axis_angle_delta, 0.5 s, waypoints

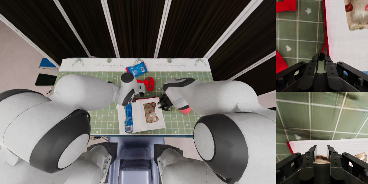R 376 -183 26, -7 49 -87, -99 -14 0, 24. L 431 18 36, 1 -9 -100, -99 -11 0, 12. Camera 153 -18 855, 37 1 -93, 4 -100 0

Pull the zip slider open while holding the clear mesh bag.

right position: -0.2 -0.2 -0.8; rotation: -0.76 -0.64 -0.05 0.8; gripper: 2.4
left position: -0.8 8.3 0.2; rotation: -0.76 0.06 0.65 0.8; gripper: 0.0
